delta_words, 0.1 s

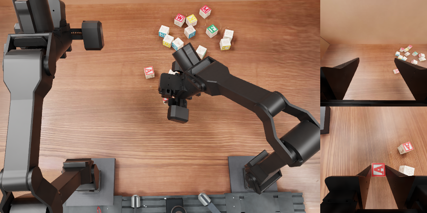R 19 824 303, -50 86 5, 10 0 100, 29. L -226 579 395, 0 65 76, 100 0 0, 86. Camera 894, -1 95 31, 100 1 0

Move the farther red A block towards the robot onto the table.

R right 12 down 10 near 37 ccw 5 close 4
